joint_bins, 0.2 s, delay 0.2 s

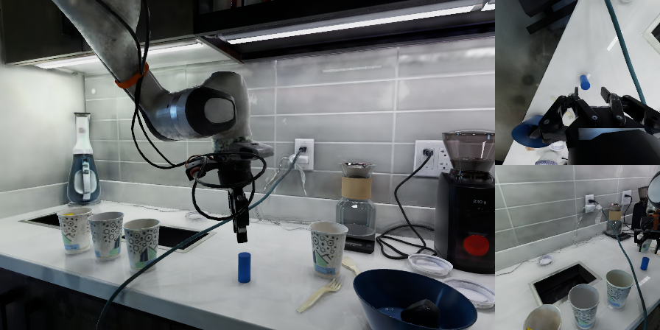R joints 10 8 3 -125 -5 138 39, 560 121 109, 9 -2 -100, 37 93 1, 54. Camera 254 -402 327, 52 85 -10, 85 -53 0

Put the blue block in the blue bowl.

128 128 128 129 128 126 128 165
